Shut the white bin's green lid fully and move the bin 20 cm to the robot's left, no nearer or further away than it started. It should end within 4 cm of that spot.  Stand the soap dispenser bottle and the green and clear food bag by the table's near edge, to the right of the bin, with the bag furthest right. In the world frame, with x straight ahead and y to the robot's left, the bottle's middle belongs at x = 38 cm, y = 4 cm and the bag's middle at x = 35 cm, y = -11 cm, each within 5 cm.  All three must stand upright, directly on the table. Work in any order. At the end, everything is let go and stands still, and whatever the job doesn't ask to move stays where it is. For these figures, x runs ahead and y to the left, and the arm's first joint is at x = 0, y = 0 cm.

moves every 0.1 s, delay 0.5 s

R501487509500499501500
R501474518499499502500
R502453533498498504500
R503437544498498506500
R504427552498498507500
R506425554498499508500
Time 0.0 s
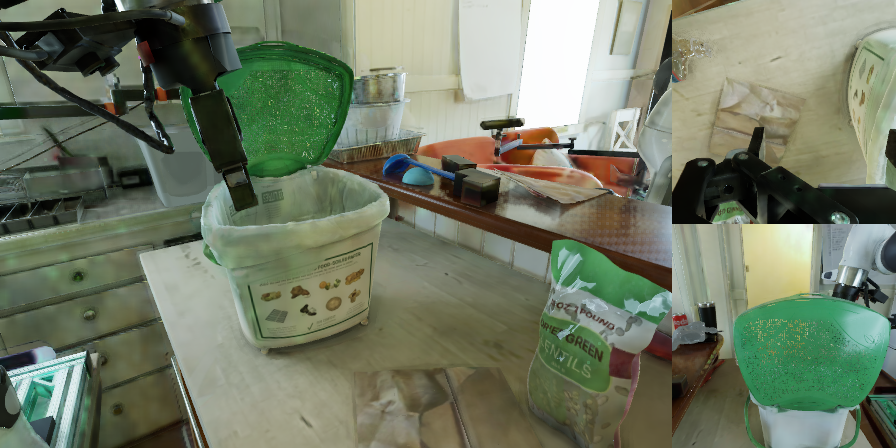C520 R476534345520598507471499596089e344467318

R507425555498499509500
R508427556498499510500
R508433563498498510500
R507439569498498510500
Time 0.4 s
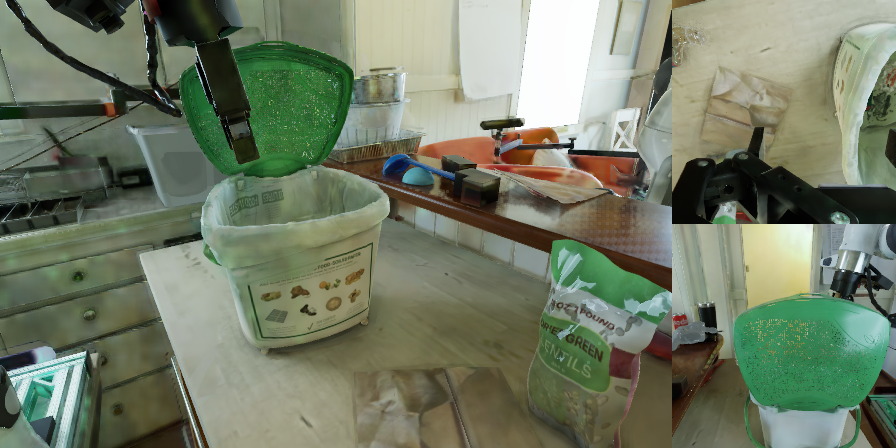C520 R476520355519598506467501595089e348465319

R504454577498498510500
R501466583498498511500
R499480578498499510500
R499488572498499509500
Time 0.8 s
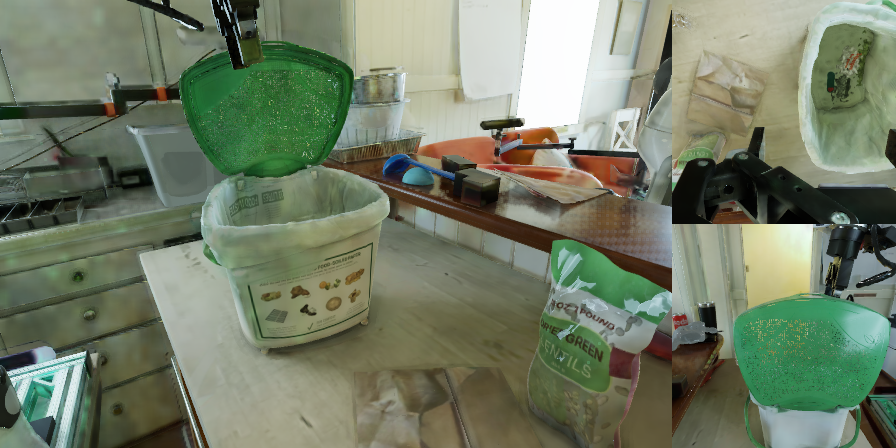C520 R476499371514599503465502594089e359459324

R499492556499500507500
R498493543499500506500
R498492525500501505500
R498492513500502504500
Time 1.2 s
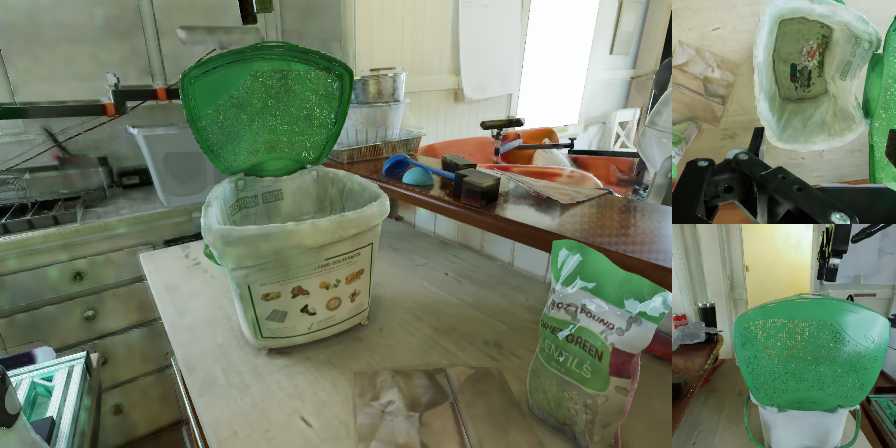C520 R475488394507600501461501592089e374455331

R498492506501502503500
R496492503501502503500
R495493503501502503500
R495494502501502503500
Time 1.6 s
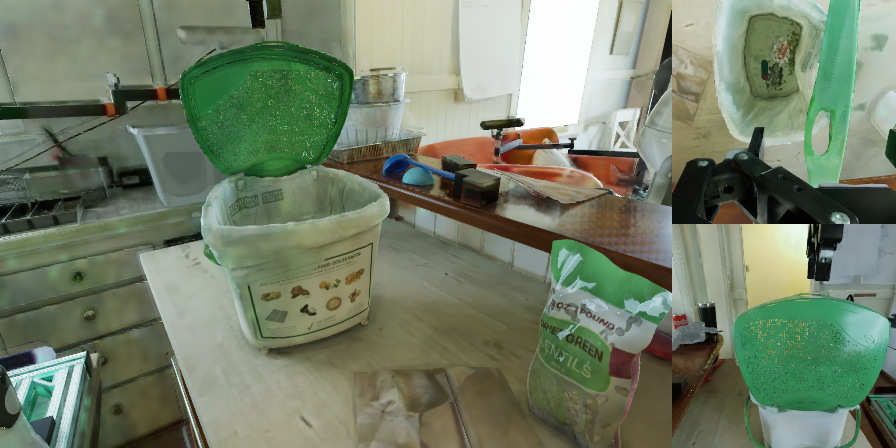C520 R475489408503600499459502591089e384454337

R497495502
R499497502
hold
hold
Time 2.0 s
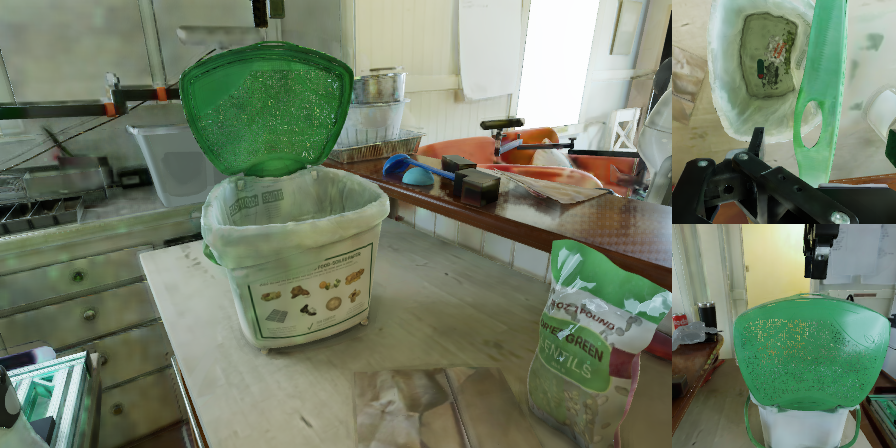C520 R475488409501600499460501592089e386454338

hold
hold
hold
hold
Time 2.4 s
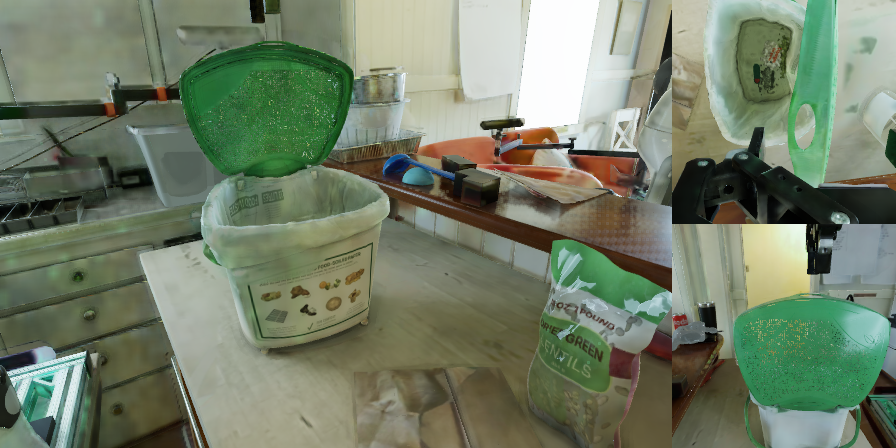C520 R474486410500600500461500592089e387454339

R501514497
R502527496
R503541492
R506549490
R510550476507499500500
R513548463513498501500
R515546451521498504500
